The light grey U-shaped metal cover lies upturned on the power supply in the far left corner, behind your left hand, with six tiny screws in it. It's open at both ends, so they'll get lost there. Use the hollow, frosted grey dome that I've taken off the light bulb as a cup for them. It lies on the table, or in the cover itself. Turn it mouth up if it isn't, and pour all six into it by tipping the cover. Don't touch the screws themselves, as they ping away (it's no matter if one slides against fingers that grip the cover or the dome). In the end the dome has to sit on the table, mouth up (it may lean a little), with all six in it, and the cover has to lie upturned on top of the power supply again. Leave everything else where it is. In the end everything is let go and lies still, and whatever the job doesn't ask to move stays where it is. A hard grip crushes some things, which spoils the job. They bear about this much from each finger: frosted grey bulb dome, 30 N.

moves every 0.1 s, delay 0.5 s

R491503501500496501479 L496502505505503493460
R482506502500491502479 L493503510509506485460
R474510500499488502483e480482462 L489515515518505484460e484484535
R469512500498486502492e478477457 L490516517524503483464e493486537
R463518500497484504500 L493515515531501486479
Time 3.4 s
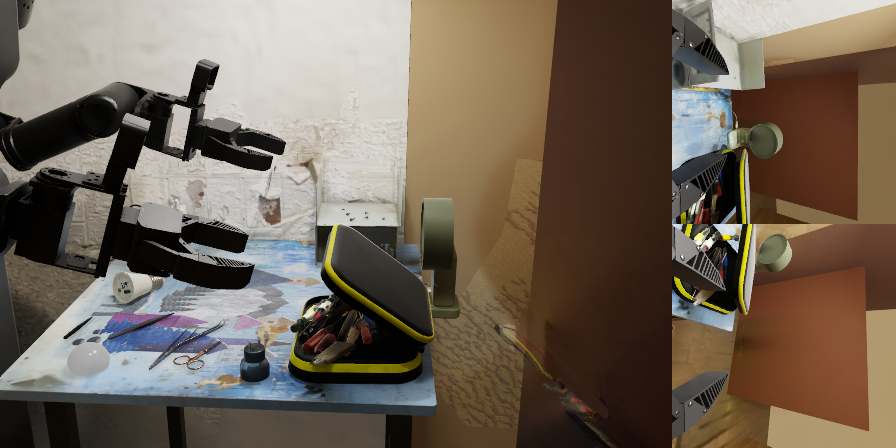C519 R483577440593530519520501402093e340565419 L481572553596523486485504401093e336566566

R459520503498482504500 L497515516535496489488
R457521504497482504500 L501509514536493492500
R456523505497482504500 L504508512536490496500
R456524508497481503500 L506504511536489500500
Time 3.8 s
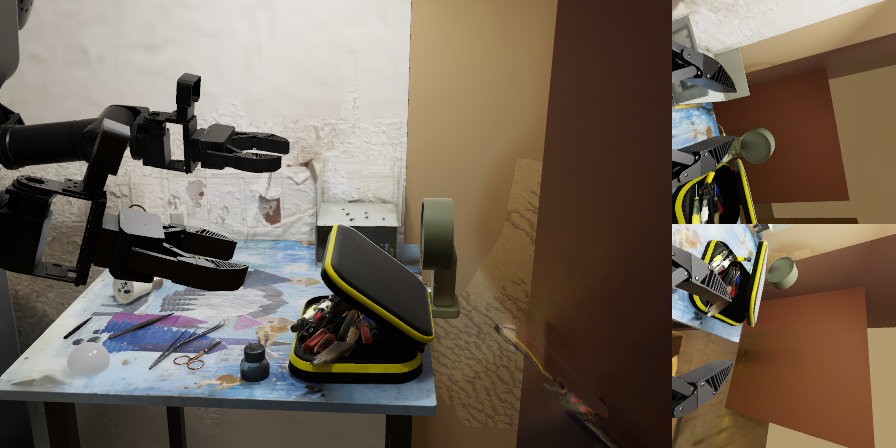C519 R472580442587532537539501408074e334559409 L478574559599503485485537408045e333563574

R456527509496481503500 L507502509536488503500
R455528512497482504500 L508500508535488506500
R454529515497482504500 L509501507534487509500
R455530518497482503500 L510499507533487512500
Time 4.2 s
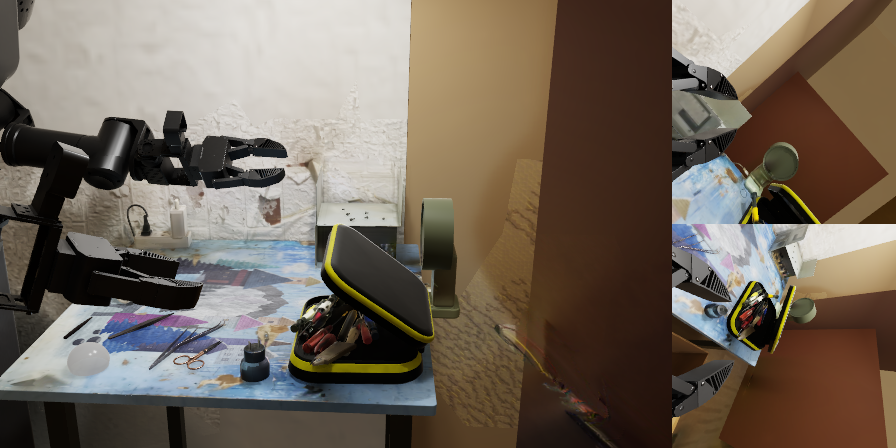C519 R456587445575536556560501420074e327551400 L478578565600499495498577436038e334562579

R456530520497483503500 L510500505531487515500
R458531521497484503500 L511501507530487518500
R459530522498485502500 L512502507529487520500
R466526520498487501500 L512500509526487523500
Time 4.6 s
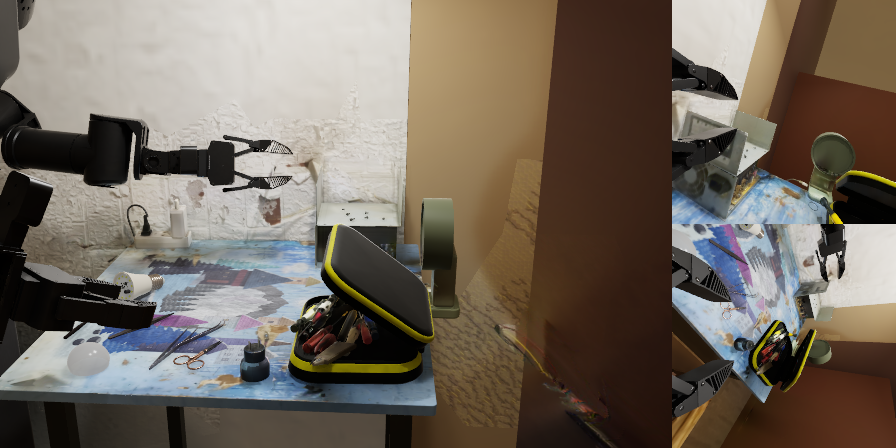C519 R438597450556542572579500439074e324544393 L481580571598506516496599486038e339564577

R472523519498489501500 L512500509524487526500
R479517515499492501500 L513497511522487528500
R483514513499494501500 L513497513519487531500
R491508507499497500500 L513494514514487532500e559490498
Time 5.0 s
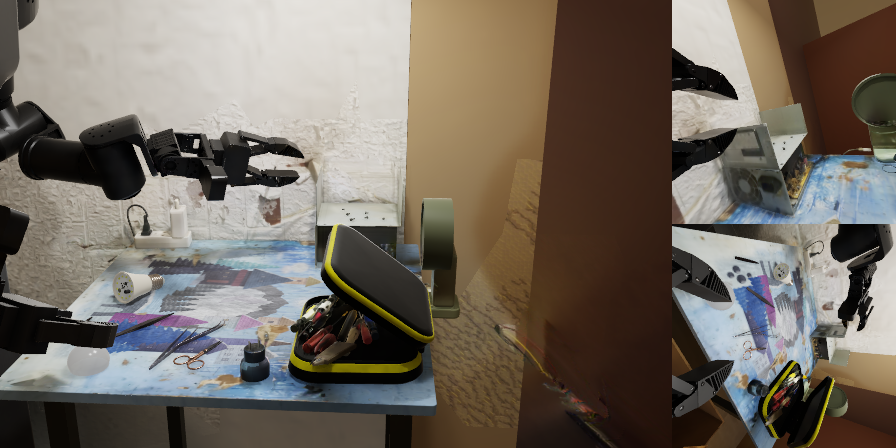C519 R419610459534547582592500461074e325542390 L485582576586522545462587530038e354567574

R497502502 L513492514510486532500
L512492513505486528500
L510493513501487525500
L507495512499489519500
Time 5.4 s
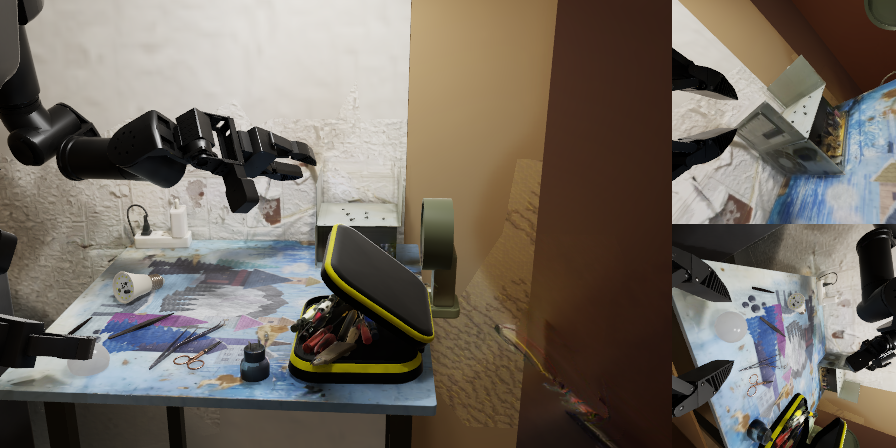C519 R411617465525549584596500471074e326543390 L488583582560541569422548540038e374566572

L505495510498490514500
L502498505498494508500
L500501501498498502500
L499501502
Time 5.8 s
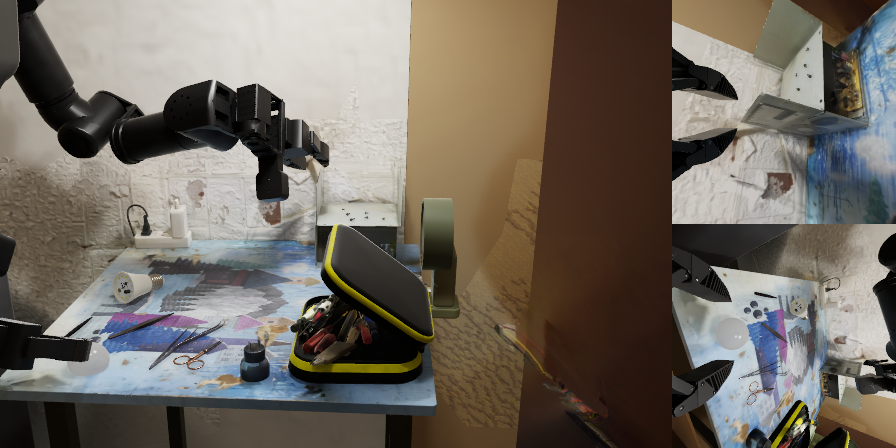C519 R411617465525549584596500472074e327543390 L491582587526554580404509525038e393562567

hold
hold
hold
R503506505502500500500
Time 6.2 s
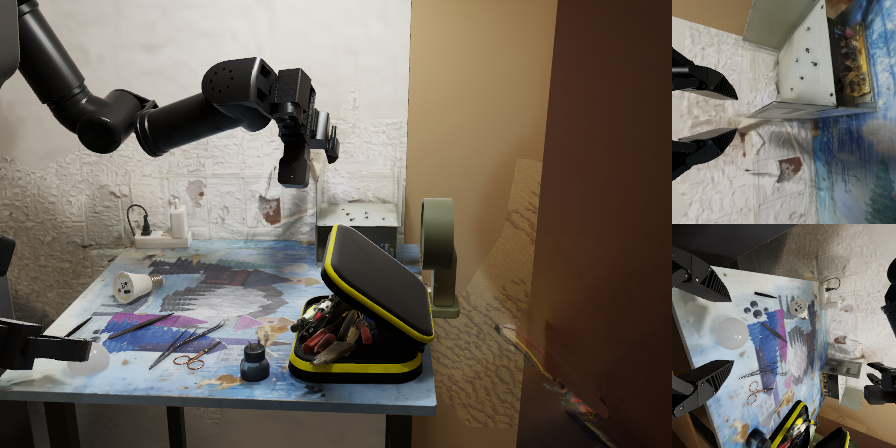C519 R411617465525549584596500472074e327543390 L492581589515557580402500518038e400559560

R505512511504500499500
R506515517505500499500
R506517519504500500500
R506515518503499500500
R505513517
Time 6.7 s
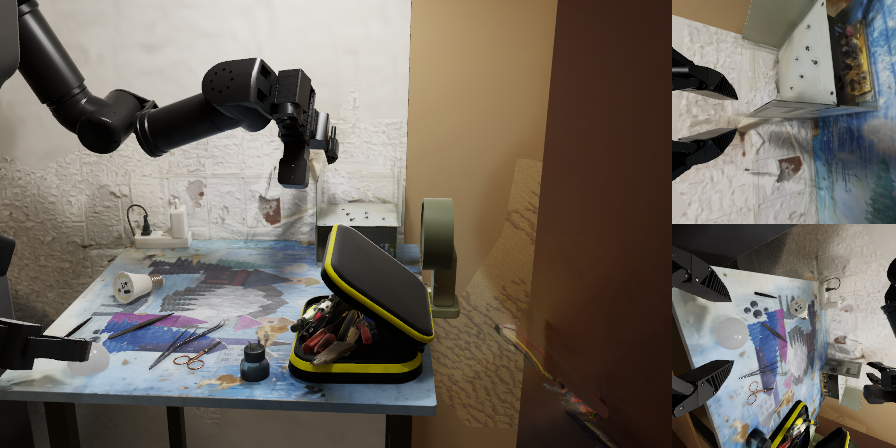C519 R411619466525547585596500472074e328545392 L492581589515557581402500518038e400559561

R504509513
R503506511
R502503506
R501501503
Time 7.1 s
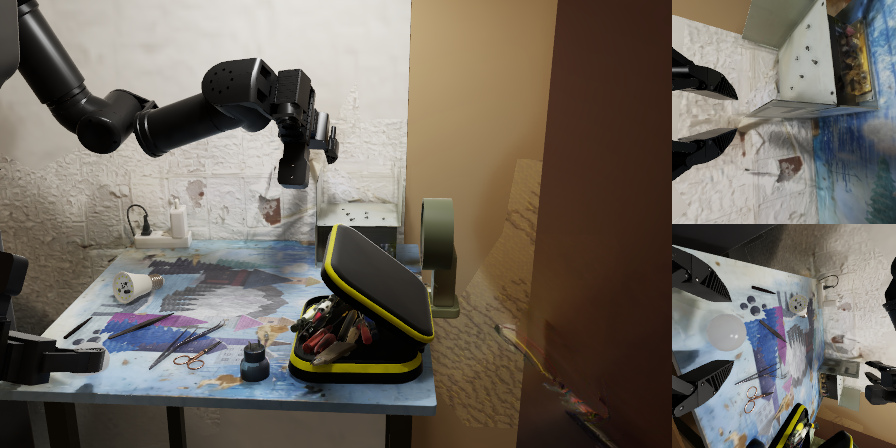C519 R413624472525543587596500472074e331550396 L492581589515557581402500518038e400559561

hold
hold
R500499502
R500499502
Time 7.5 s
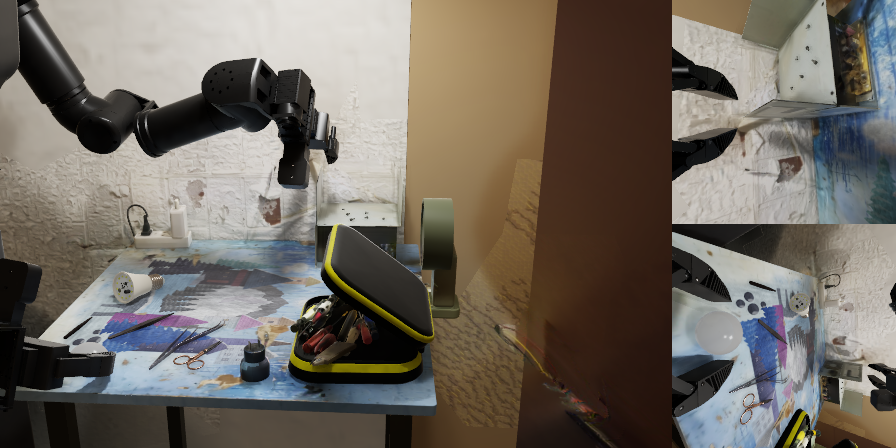C519 R414627476525543587596500472074e333554398 L492581589515557581402500518038e400559561

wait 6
R500500500500500500494
R500500500500500500494
R500500500500500500488
R500500500500500500488
R500500500500500500488
R500500500500500500488
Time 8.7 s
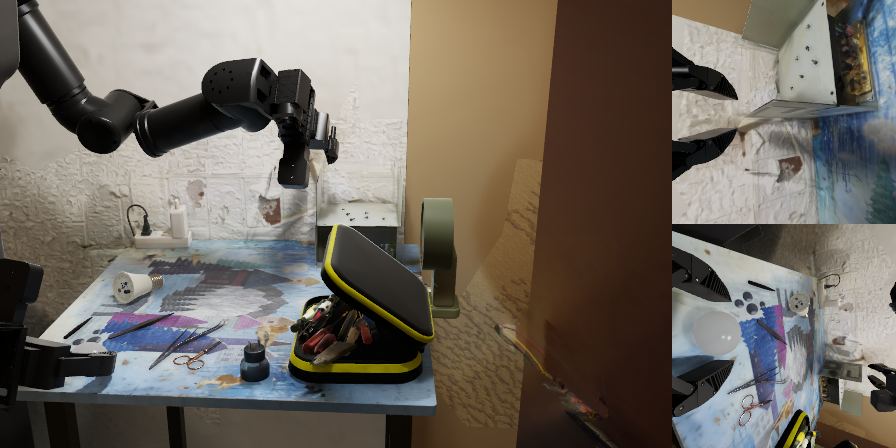C519 R415627476525542587596501472073e333554399 L492581589515557581402500518038e400559561

R500500500500500500488
R500500500500500500488
R500500500500500500488
R500500500500500500494
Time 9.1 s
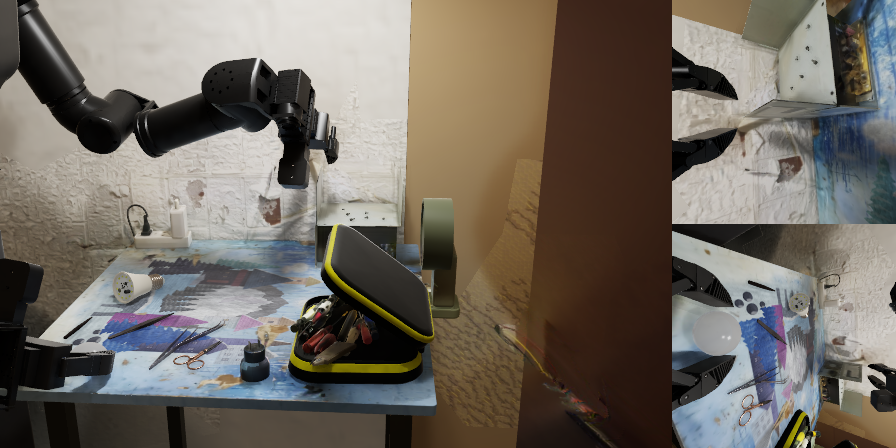C519 R415627476525542587596501472059e333554399 L492581589515557581402500518038e400559561

R500500500500500500494
R500500500500500500494
R500500500500500500504
hold
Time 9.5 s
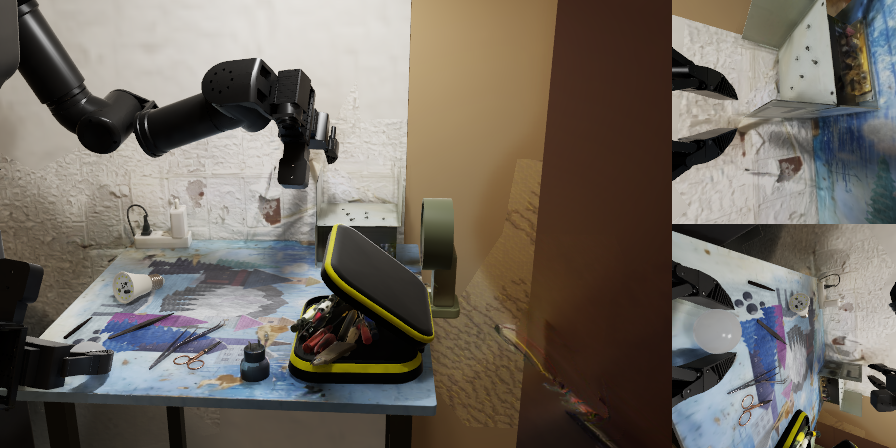C519 R415627476525542587596500472055e333554399 L492581589515557581402500518038e400559561

hold
R504490504497497492500
R507480509495494484500
R513477518492491478500
R517482523489490474500
R524483531487487470500
R526486535486485468500
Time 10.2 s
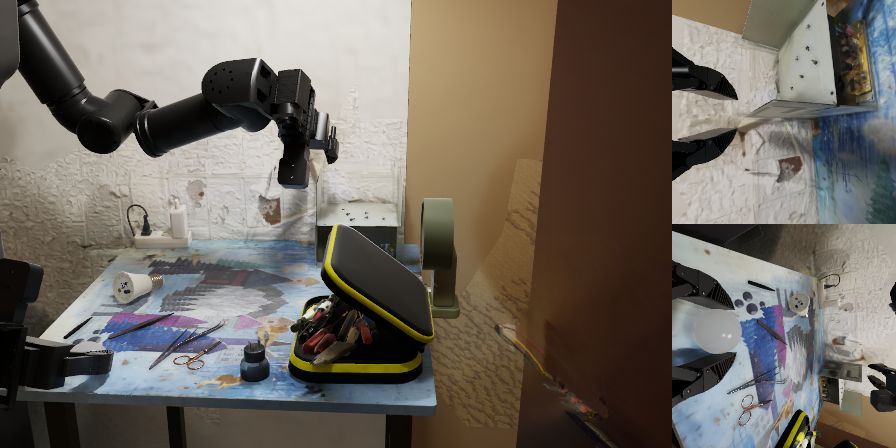C519 R416625477526543586596492475055e334554398 L492581589515557581402500518038e400559561

R529486538486484467500
R528490538485484468500
R528491539484483469500
R528492540484482469500
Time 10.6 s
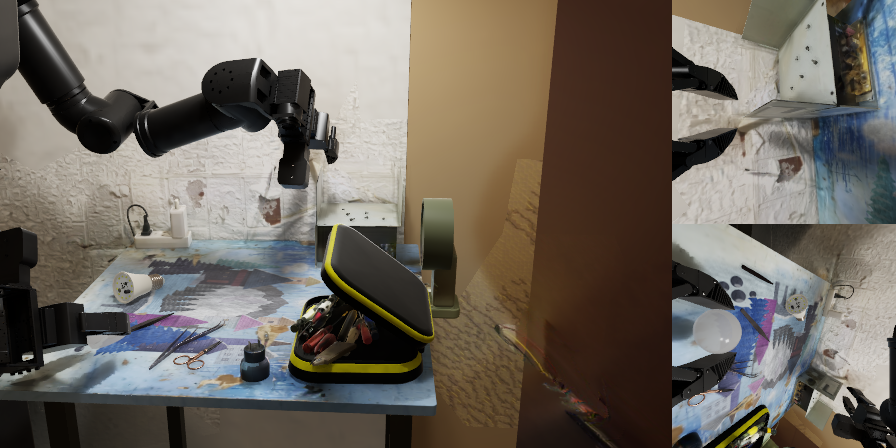C519 R424619487530548583587452496055e339557399 L492581589515557581402500518038e400559561

R529492541484482469500
R528495540483481471500
R527496541483480471500
R528498540483480471500
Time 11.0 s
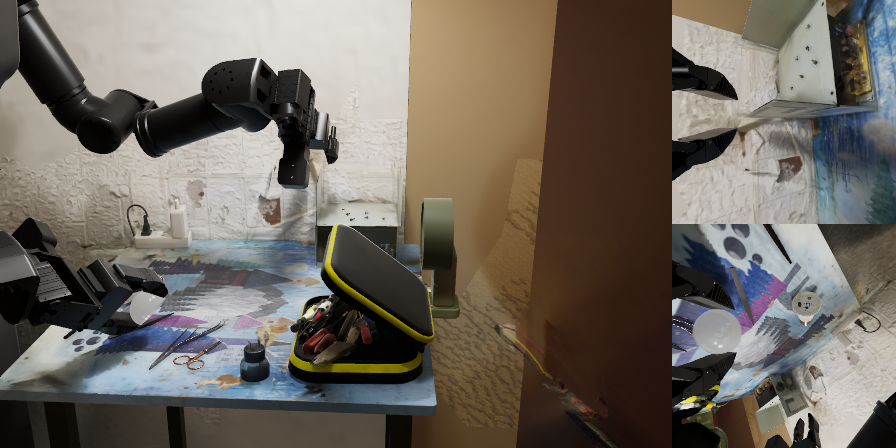C519 R434617500533552579559423526055e350562403 L492581589515557581402500518038e400559561

R526500540483479472500
R526501540482479472500
R527503539482478473500
R525504539482477474500
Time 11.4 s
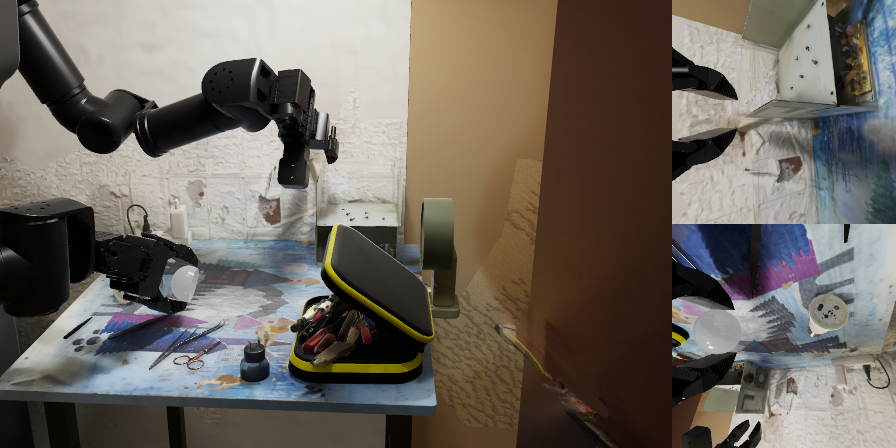C519 R447615519537556574503419559055e371566411 L492581589515557581402500518038e400559561

R526507536481478473500
R523510535482478474500
R518514529484480478500e540477530
R516517522486482481500e532478527
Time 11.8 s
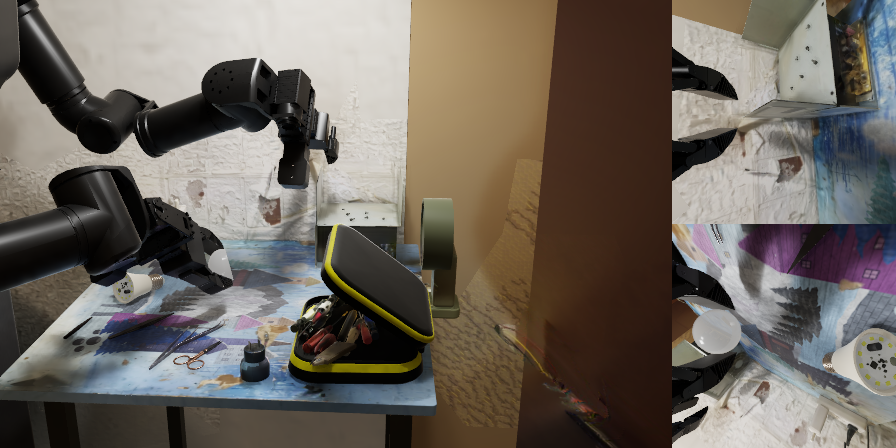C519 R458616535538559572453445570055e391563422 L492581589515557581402500518038e400559561

R511519513489486485500
R507520507492490489500
R502515501495495495500
R501506498
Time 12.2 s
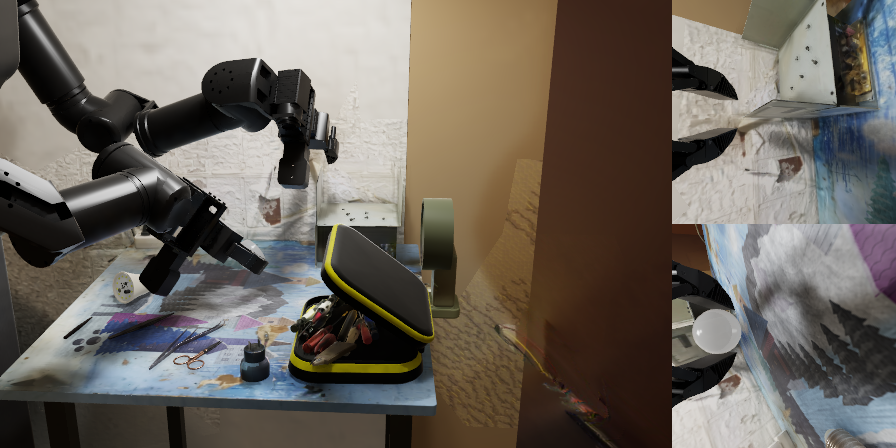C519 R466619549538561569420484558055e406557434 L492581589515557581402500518038e400559561

hold
hold
hold
hold
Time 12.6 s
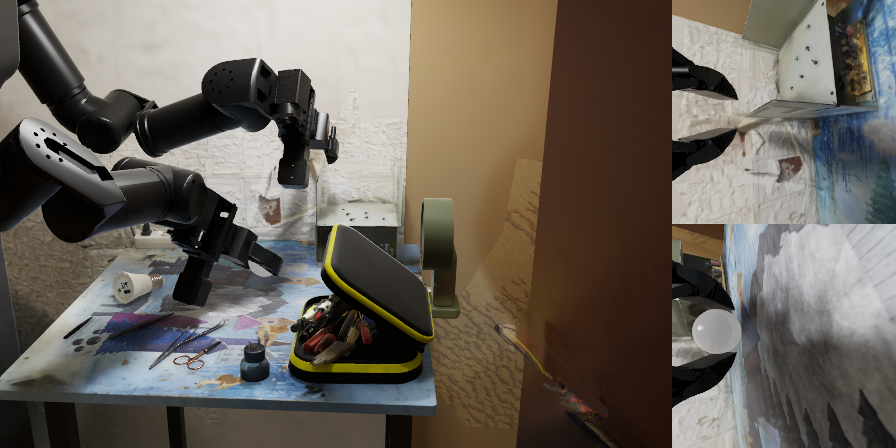C519 R469625552538563568413500549055e412553440 L492581589515557581402500518038e400559561

hold
hold
R501501500500500500521 L500500500500500500483
R501500500500500500521 L500500500500500500483
R500499501500500500516 L500500500500500500487
R499499501501500500506 L500500500500500500495
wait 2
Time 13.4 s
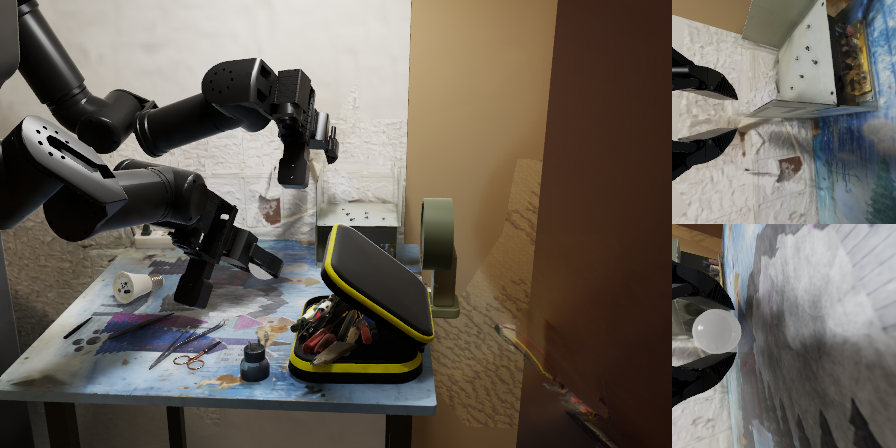C519 R469625552538563568413500549063e412553441 L492581589515557581402500518030e400559561

hold
hold
R500488498
R500475496500501500500
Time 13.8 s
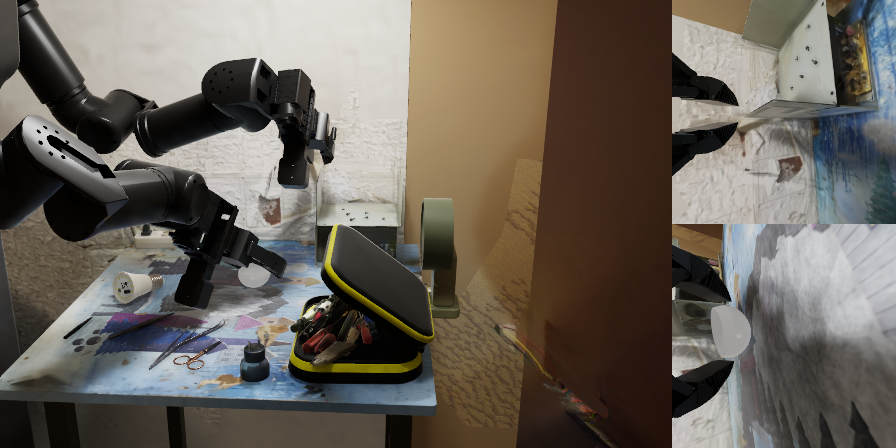C519 R469625552538563568413500549074e412553440 L492581589515557581402500518021e400559561

R501462487501503499500
R499455478502505499500
R497457461502508498500
R494461451503510497500e489497446
R490472442504512497500e480498442
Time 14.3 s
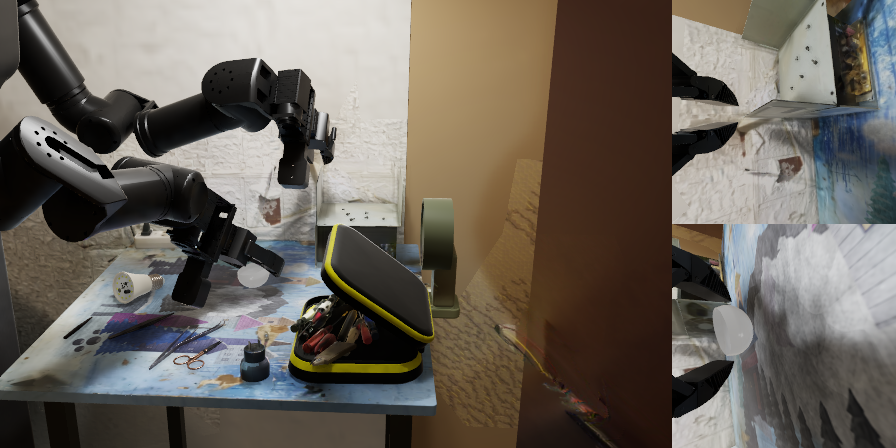C519 R468619550538563567413499550074e413552435 L492581589515557581402500518021e400559561

R490477439504514497500
R488485436504516498500 L501506505500497500500
R489487436504516497500 L501513509500494500500
R488493435503517497500 L501519511499493501500
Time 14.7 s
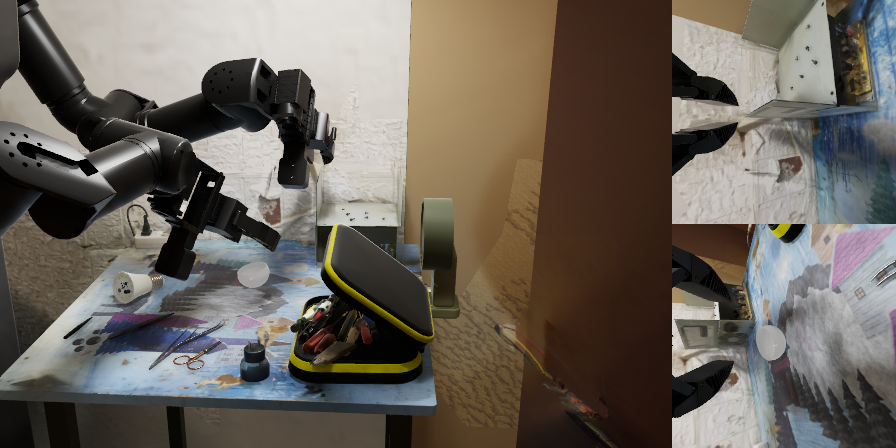C519 R468605535547561564420500559074e410551420 L492581589515557581402500518021e400559561

R489495434503518496500 L501522512499493501500
R488498434503519496500 L501521512500494500500
R488501434503519496500 L501519509500495500500
R489503443502517496500 L500515506500496500500
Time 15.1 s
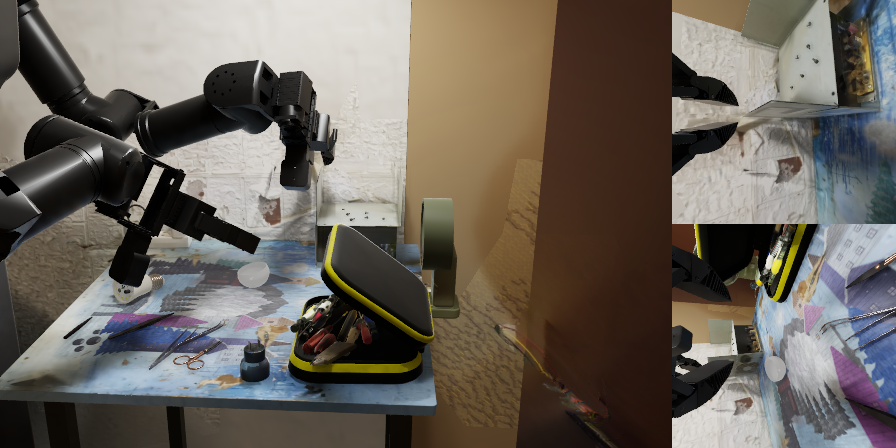C519 R465598508564555554435500576074e398549398 L492584591512557581401500514021e401559560

R490504449501516497500 L500511504e506495504
R492503461502512497500 L500506502e504496507
R494503468501510498500 L500501502
R497504482500506499500
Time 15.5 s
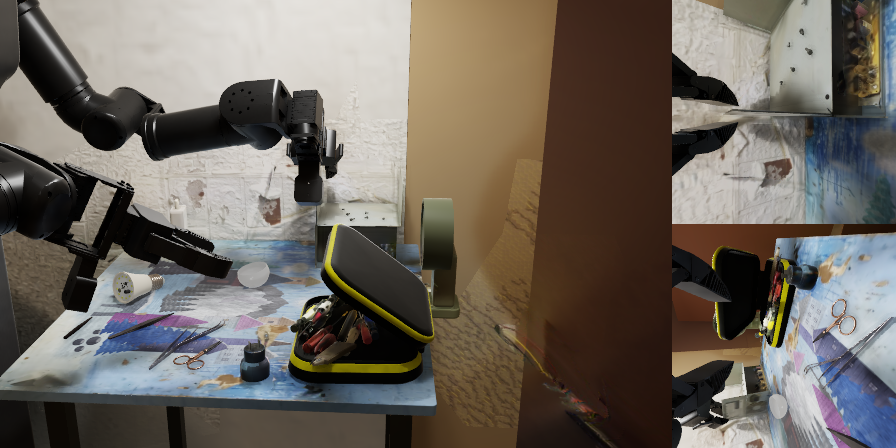C519 R462595481580547537459500591074e383544383 L492592596505557582400500506021e404558559

R499502494
hold
hold
hold
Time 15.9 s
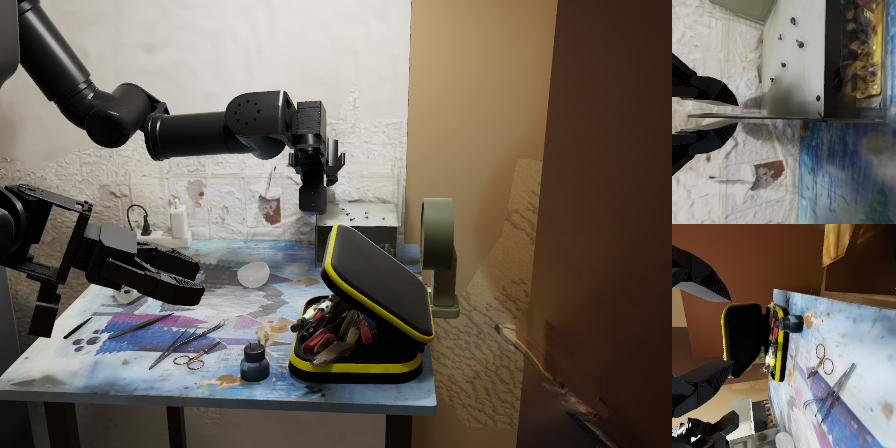C519 R459596463588542521477499597074e374540376 L492595597504557582400501504021e405557560

L500500500499499501495
L500500500499499500495
L501500499500500500490
L500500499500500500491
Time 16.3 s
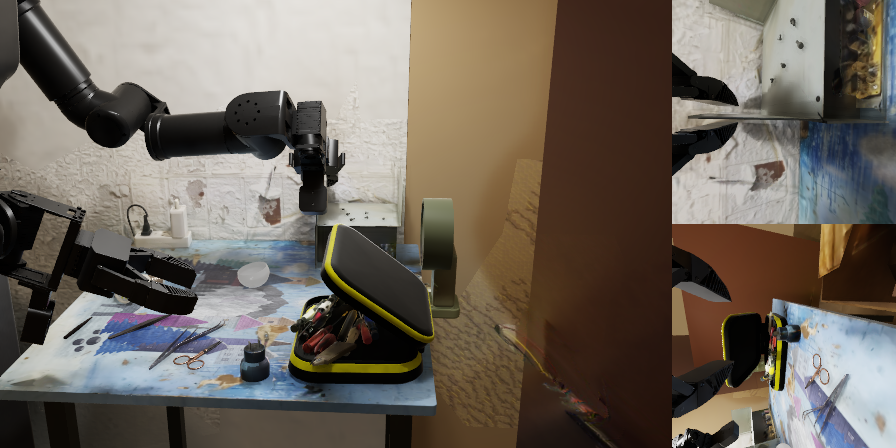C519 R459597462588542520478499598074e373540375 L492595597503557582400500504021e405556560

L500500500500500500492
L500500500500500500494
L500500500500500500495
L500500500500500500495
hold
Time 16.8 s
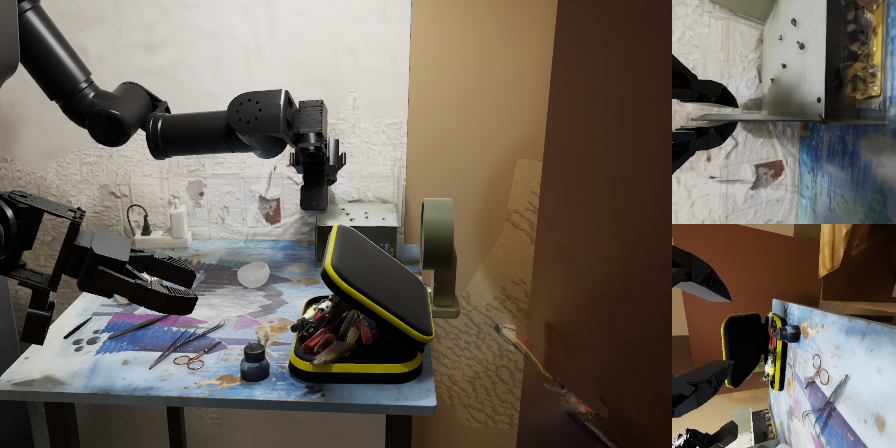C519 R459597462588542520478499598075e373540375 L492595597503557582400500503012e405556560

hold
hold
hold
L500500500500500500505
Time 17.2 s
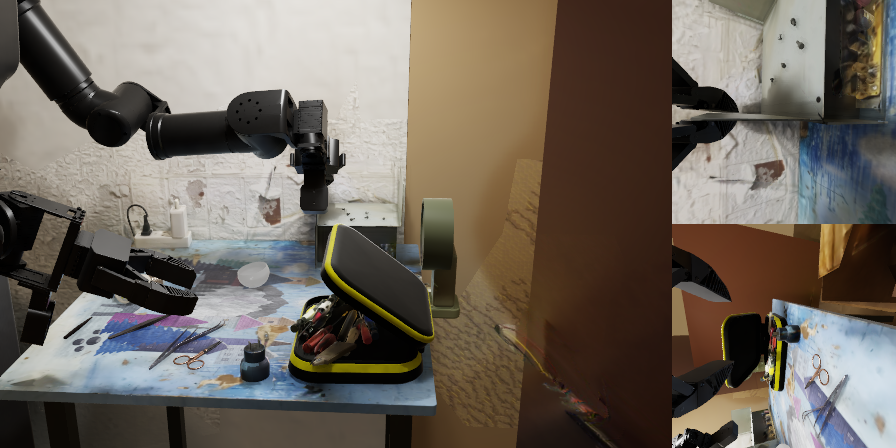C519 R459597462588542520478499598075e373540375 L492595597503557582400500503003e405557560

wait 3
L499499499500500498490
L498497498500500496497
L496495498500500491497
L494493498500501487497
L492495497500501484497
L490497496499501481497
L490499496499501481497e471513509
L490500496500501482497e474510509
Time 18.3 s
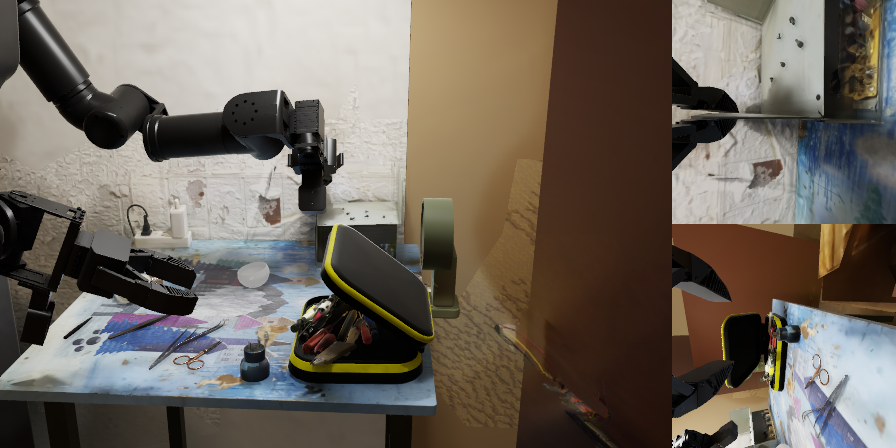C519 R459597462588542520478499598074e373540375 L491594596506558582400507503003e401559560

L492501495500502485497
L491502494499502488497
L489500487499503493497
L486498479500505497497
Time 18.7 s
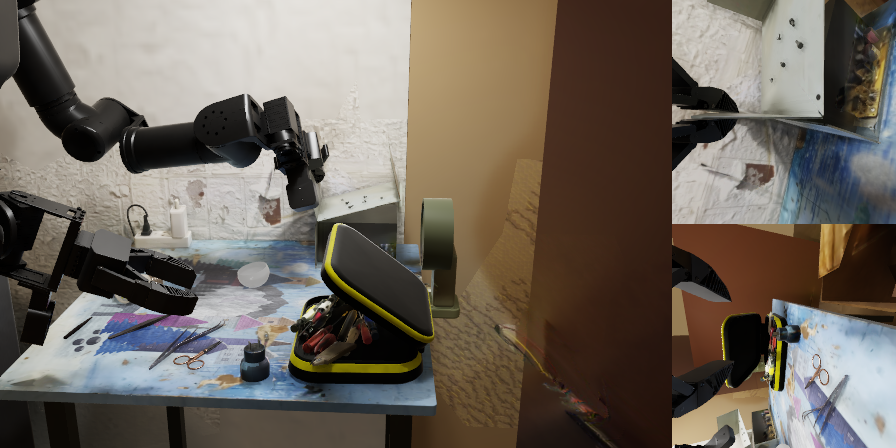C519 R459597462588542520478499598074e373540375 L487593595523554581406535504003e390565561

L482499468499508498497e478505508
L479501461498510499497e475504509
L476504451498514501497
L472505445497516502497
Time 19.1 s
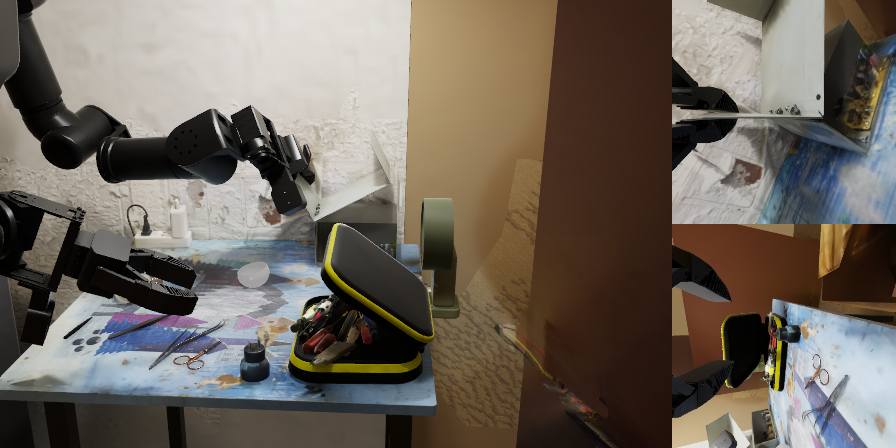C519 R459597462588542520478499598075e373540375 L483593590534551579412548507003e381568563

L470505444497517502497
L471504445498518502497
L475503450498517502497
L478503456498516501497
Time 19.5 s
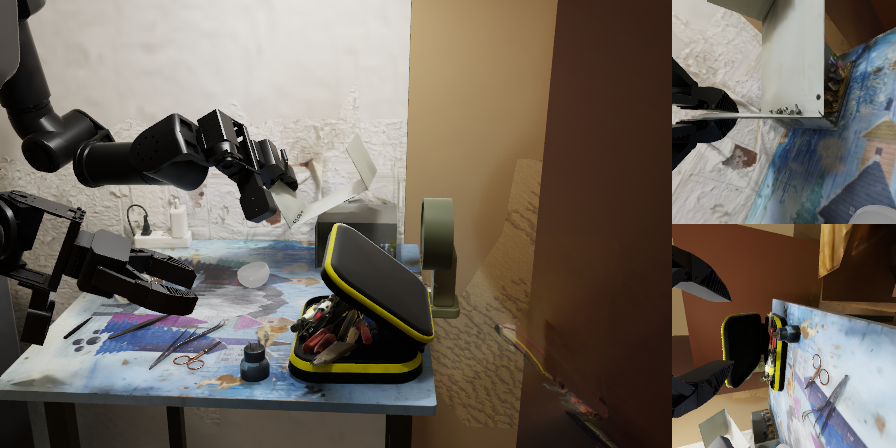C519 R459597462588542520478499598074e373540375 L476594576544552573414549517003e372569565

L483502466498513500497e480499502
L485503473499510501497e483499500
L492501486499505501497
L498499494
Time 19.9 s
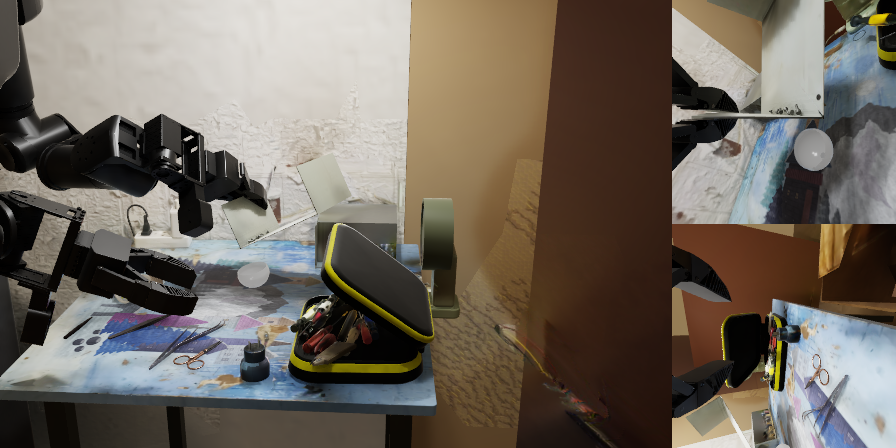C519 R459597462588542520478499598074e373540375 L465596554558556559419547536003e360570566

L501498499
hold
hold
hold
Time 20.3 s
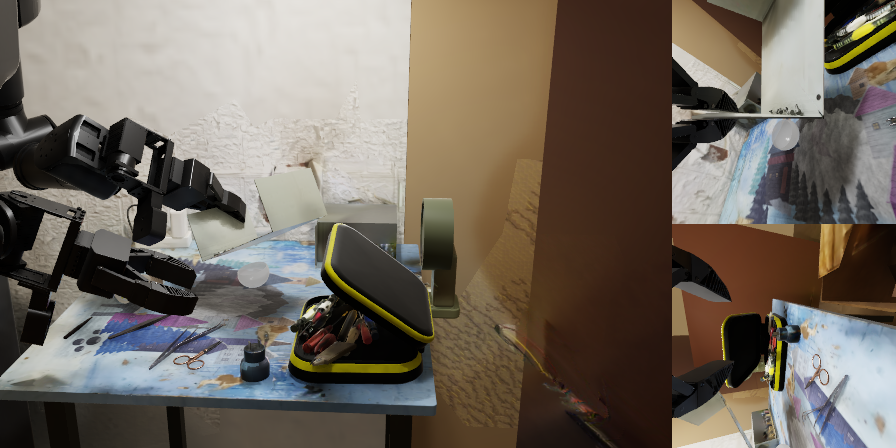C519 R459597462588542520478499598075e373540375 L459597543565558549424546546003e354570567

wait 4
L498505501498500501497
L496510502495500503497
L494516505494500505497
L494518506493500505497
L496516505494500504497
L498511504496499503497
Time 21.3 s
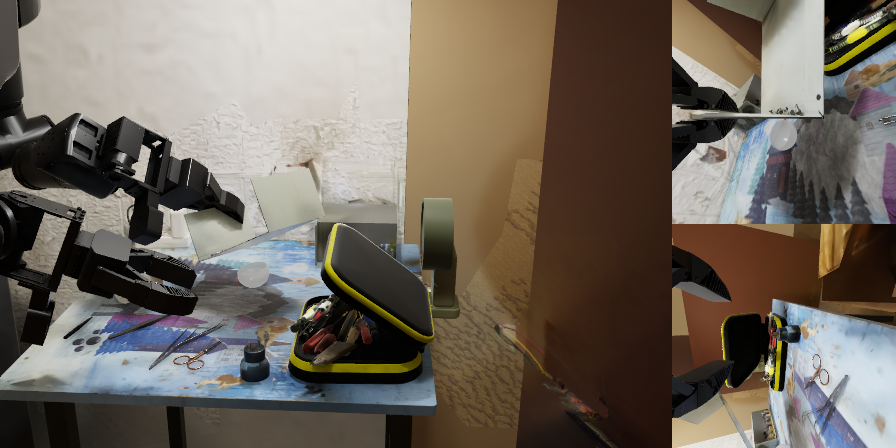C519 R459597462588542520478499598074e373540375 L459597543565559547424547546003e354570568

L499507503498499502497
L499505502498500501497
L500504502
L500502503499499501497
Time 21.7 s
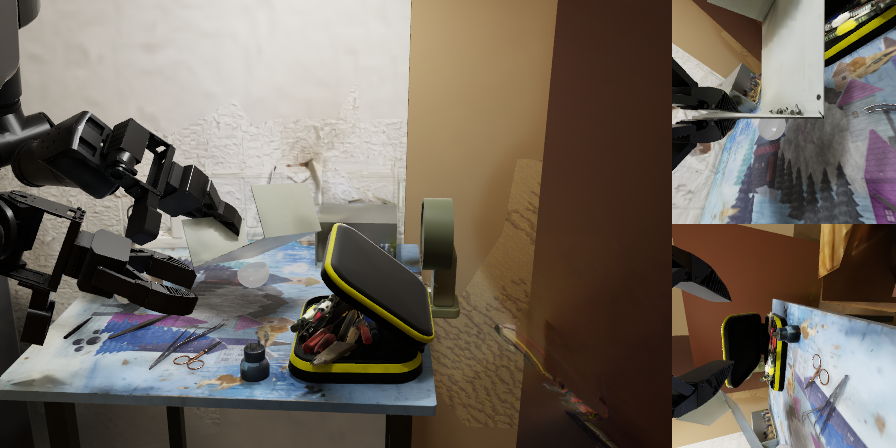C519 R459597462588542520478499598074e373540375 L457604544561568541422546542003e352569570

L500501502
L500500501499500501497
L500500501
L501500502499500501497
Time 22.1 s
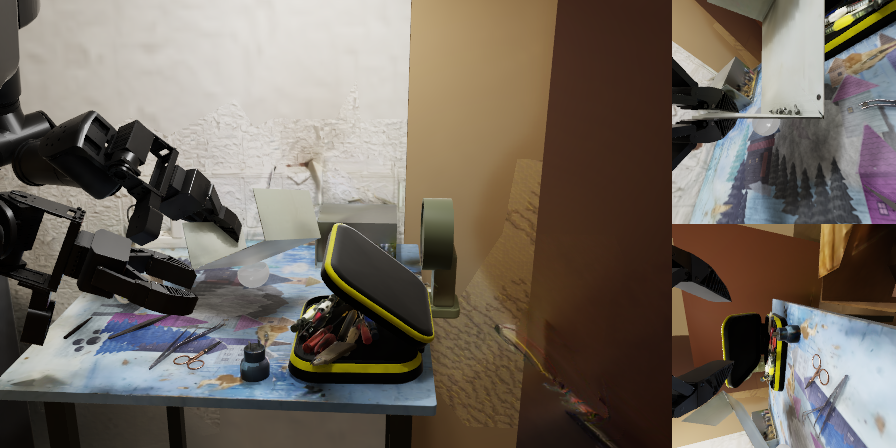C519 R459597462588542520478499598074e373540375 L457606544560570539421546540003e352569570

hold
L500499501498500501497
L500500501
L500500501498500501497
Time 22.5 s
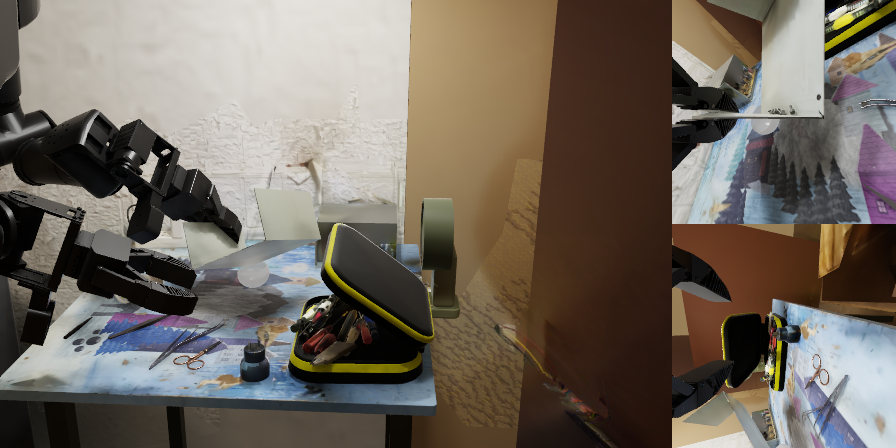C519 R459597462588542520478499598074e373540375 L457606545559571538420545540003e352569571

L500501500
L500500501499500502497
L500500501498500502497
L502499501
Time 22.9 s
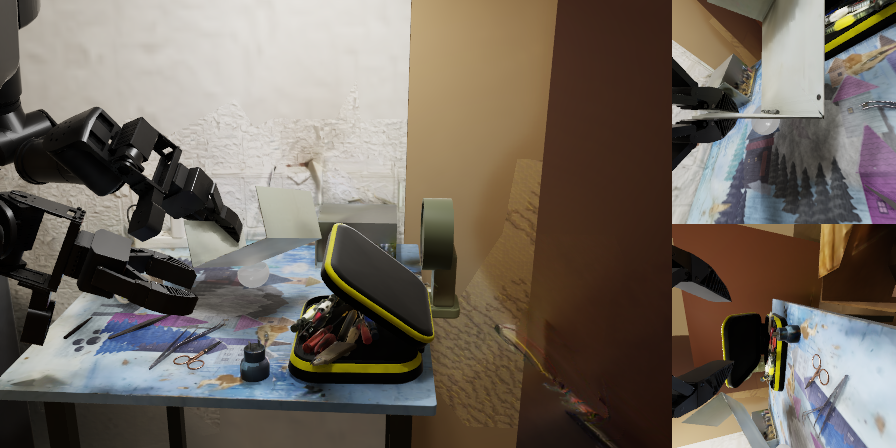C519 R459597462588542520478499598074e373540375 L457606545559572537420545539003e352569571

L502500501498500501497
L501501500497500502497
L501499502497500502497
L501499502496500503497
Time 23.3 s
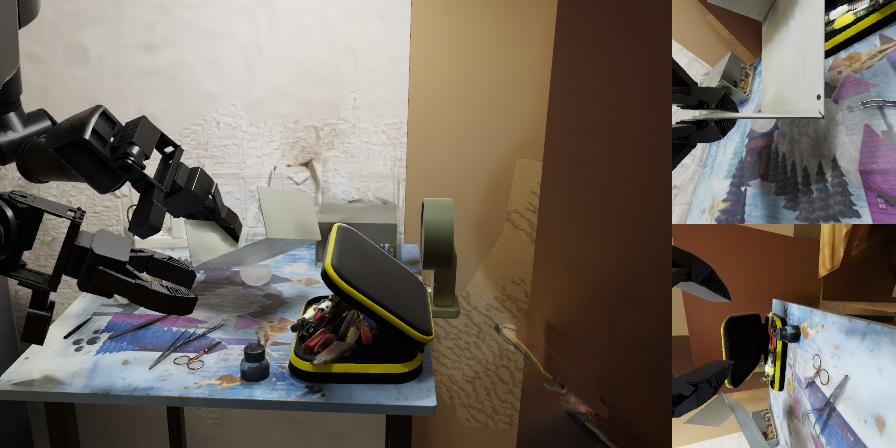C519 R459597462588542520478499598074e373540375 L457606545557574536419544538003e352569572

L501500502496500504497
L502499503495500503497
L502499503495500503497
L502499503495500504497
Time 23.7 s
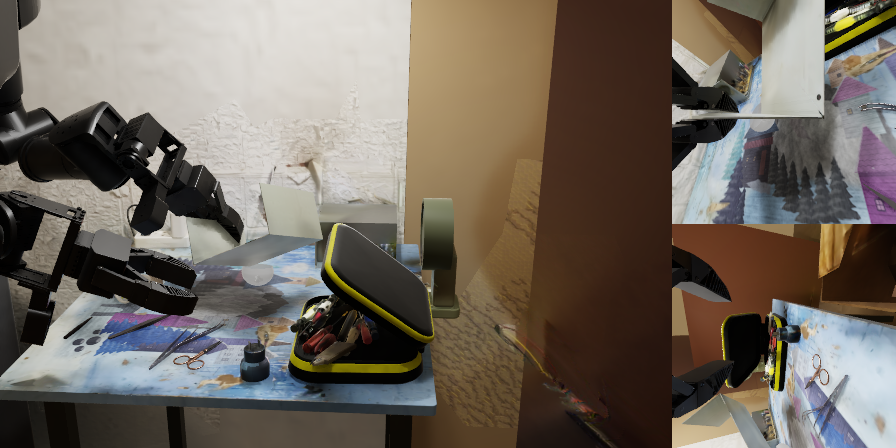C519 R459597462588542520478499598074e373540375 L458607545556577533418544536003e353568573

L501499501497500503497
L501498501e499501497
Le498501496
hold
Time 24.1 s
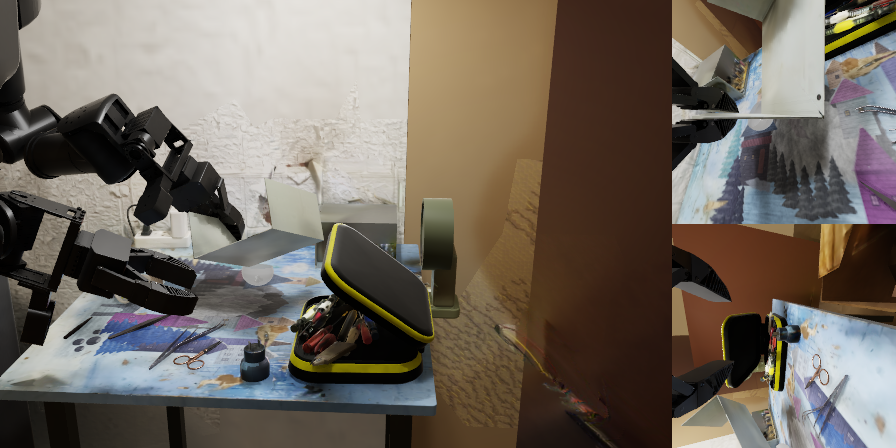C519 R459597462588542520478499598074e373540375 L458607546553580528416543534003e354568574

hold
hold
hold
hold
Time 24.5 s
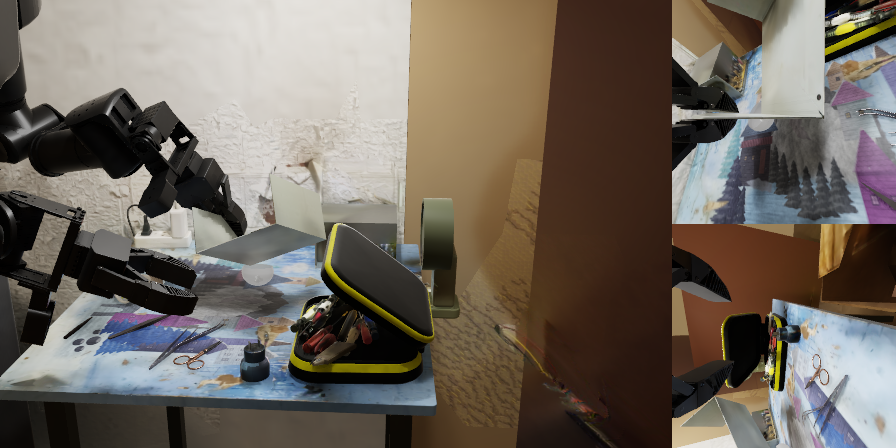C519 R459597462588542520478499598074e373540375 L458607547551582526415542533003e355568574

hold
L503490505505498498497
L506479509510496496497
L516476519513494497497
L524479529515491499497
L533482543518488501497
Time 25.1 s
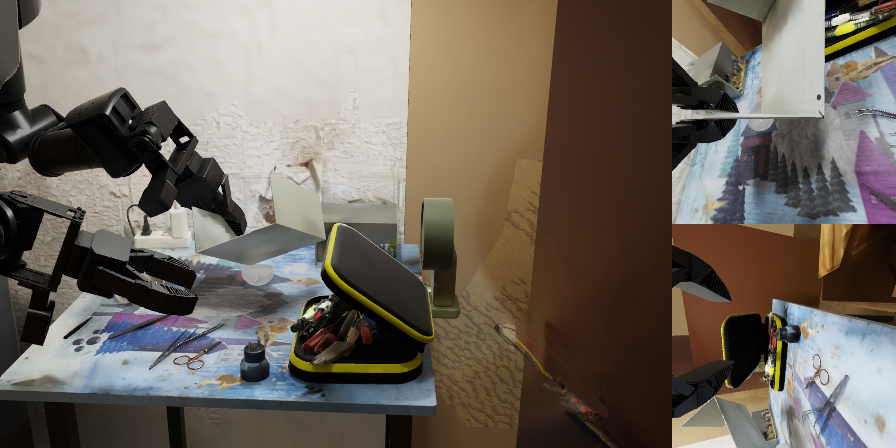C519 R459597462588542520478499598075e373540375 L458606547551582526415542533003e355568574

L538484549518486503497e544500484
L540485553517484506497e549496483
L539488553515484509497
L539489553513485510497
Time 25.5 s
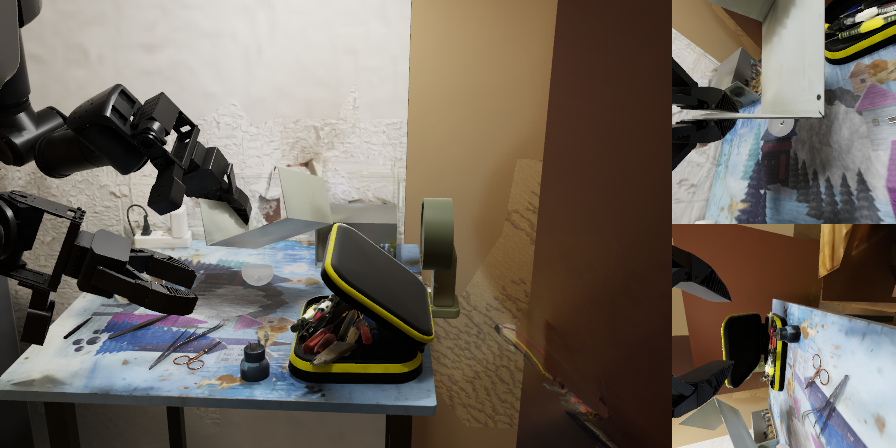C519 R459597462588542520478499598075e373540375 L463598555549574545413538532003e362569571

L537491550510486510497
L530495542507489510497
L525499536506491510497
L516506524504494508497
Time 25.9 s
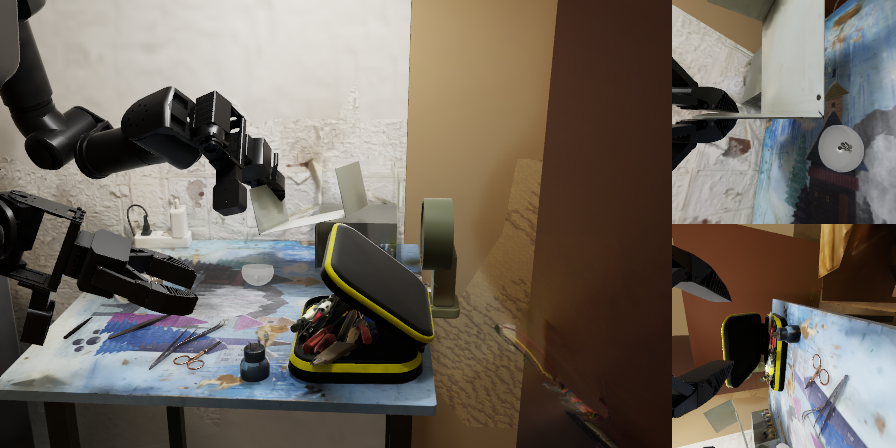C519 R459597462588542520478499598075e373540375 L478594575530564571405522521003e381567566

L510509514502497506497
L504507506501499503497
L502501503
hold
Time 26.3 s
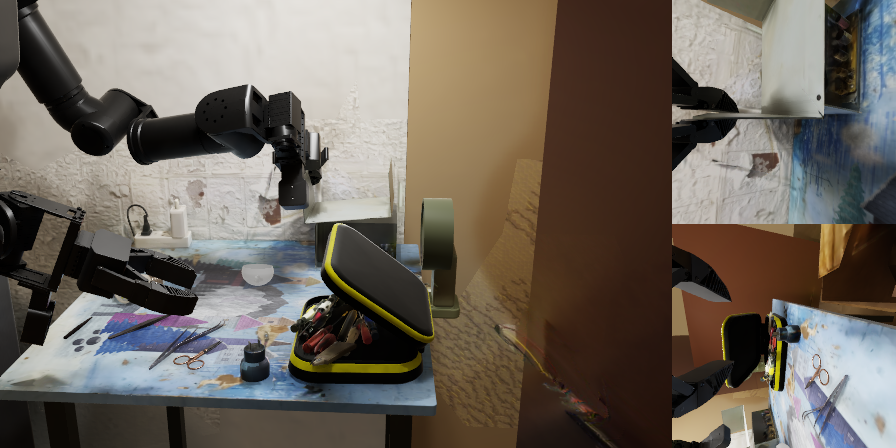C519 R459597462588542520478499598075e373540375 L490593594507558581400504505003e400559564

hold
L501500501500500500530
L500500501500500500530
L500500501500500500524
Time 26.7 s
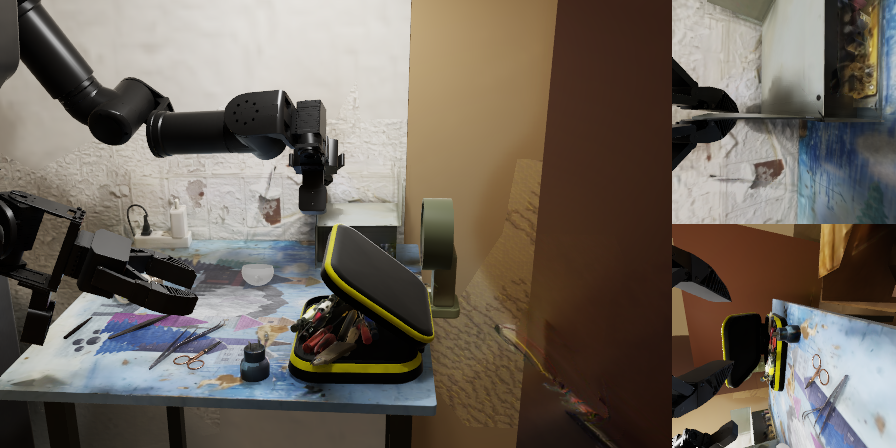C519 R459597462588542520478499598075e373540375 L492595596503557582400501504003e405556562

L500500500500500501510
hold
hold
hold
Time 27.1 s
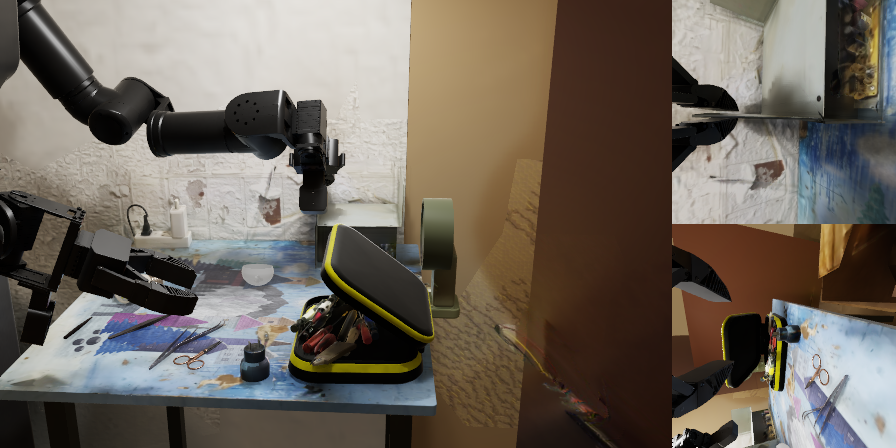C519 R459597462588542520478499598075e373540375 L492595596504557582400501504023e405555562

hold
L499492496500502500500
L499483493500504500500
L499473489500507499500
